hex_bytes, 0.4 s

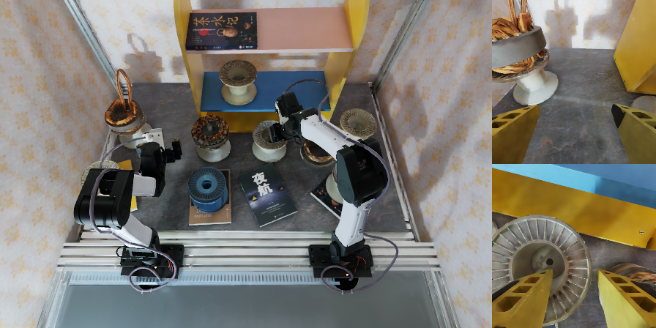R 128 850 596, -10 89 44, 97 -1 23, 56. L -327 860 568, -15 38 91, 99 1 15, 93. Camera 949, -1 87 48, 100 1 0

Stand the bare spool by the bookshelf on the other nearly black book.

8017E18DE8148047FE666800800800800800800000
